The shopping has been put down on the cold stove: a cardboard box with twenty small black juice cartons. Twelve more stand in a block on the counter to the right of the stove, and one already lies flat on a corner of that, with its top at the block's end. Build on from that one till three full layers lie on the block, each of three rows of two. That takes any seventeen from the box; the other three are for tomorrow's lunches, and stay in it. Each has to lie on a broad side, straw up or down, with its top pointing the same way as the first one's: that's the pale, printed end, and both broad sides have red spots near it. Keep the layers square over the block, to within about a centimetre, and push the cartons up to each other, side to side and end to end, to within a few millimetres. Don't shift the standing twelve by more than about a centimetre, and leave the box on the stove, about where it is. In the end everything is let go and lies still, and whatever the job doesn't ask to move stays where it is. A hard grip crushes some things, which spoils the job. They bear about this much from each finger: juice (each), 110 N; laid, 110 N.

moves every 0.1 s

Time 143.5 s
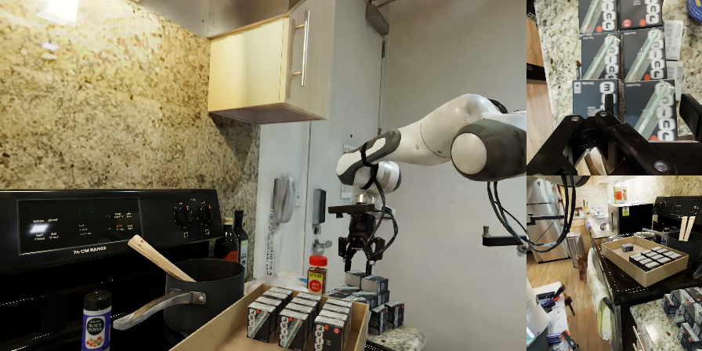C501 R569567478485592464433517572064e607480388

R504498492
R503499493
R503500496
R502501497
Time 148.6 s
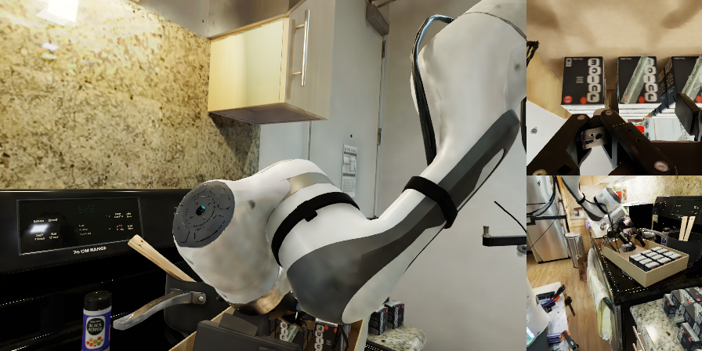C501 R513562389530561574407500538057e596460333

R501502499
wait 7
R501507501
R501513503
R502518505
R501521508
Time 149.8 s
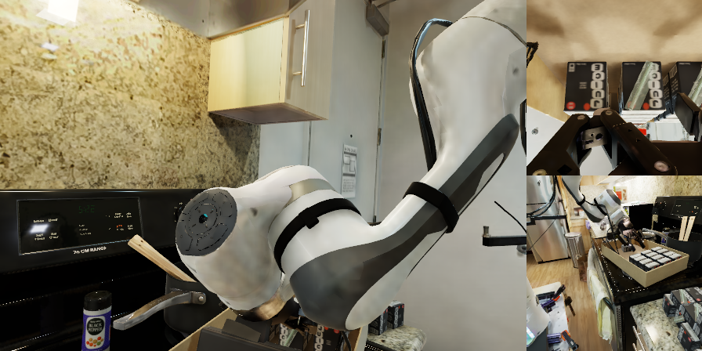C501 R515565389531561573408500538057e596460333

R501520510
R500517512
R499512513
R499508513
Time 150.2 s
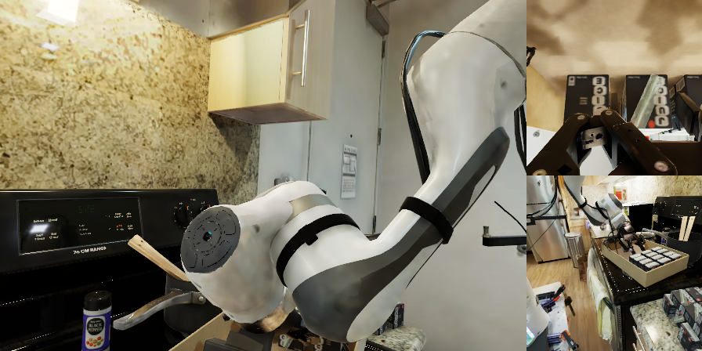C501 R516570391531562572408501539057e595461334

R498505511
R497503508
R496502506
R496501505
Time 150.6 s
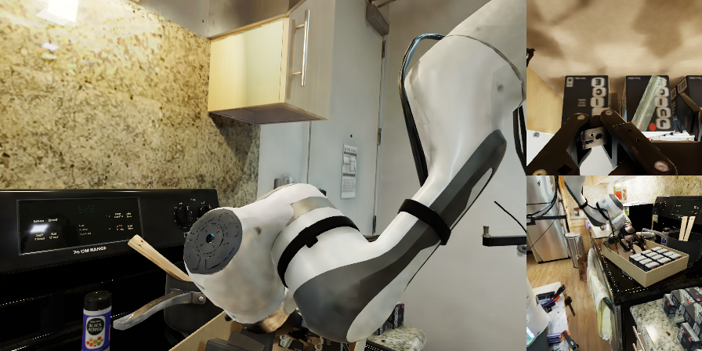C501 R516570393531562572408501539057e594461334

R496501505
R497501504
R498501503
hold
